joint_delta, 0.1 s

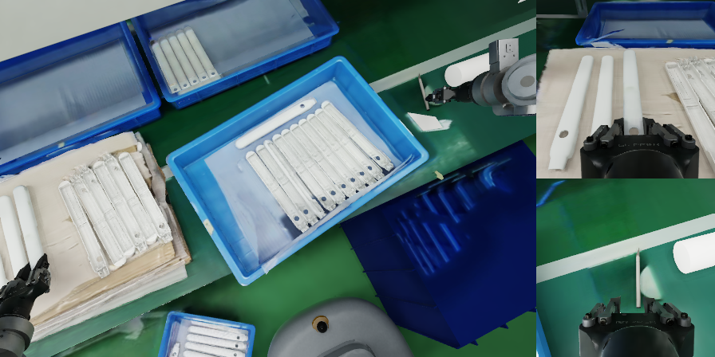R joints 8 29 -72 73 119 -28 30, 606 -499 64, 46 -14 -88, -32 -95 -1, 34. L joints 49 -19 9 -73 -79 17 -1, 607 570 88, 77 5 -64, 7 -100 1, 27. Camera 364 103 760, 29 -12 -95, -41 -91 -1

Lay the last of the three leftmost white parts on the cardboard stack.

R509505478485501507485499 L500500500500500500500473
